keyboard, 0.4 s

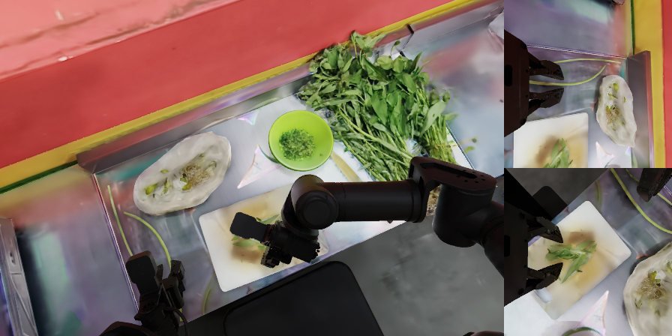R 54 947 60, -13 99 5, 35 0 94, 54. L -209 921 2, -17 88 45, 94 0 34, 23. Camera 970, 1 96 27, 100 -1 0

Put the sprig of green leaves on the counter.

R> f2 w1 x1 L> r12
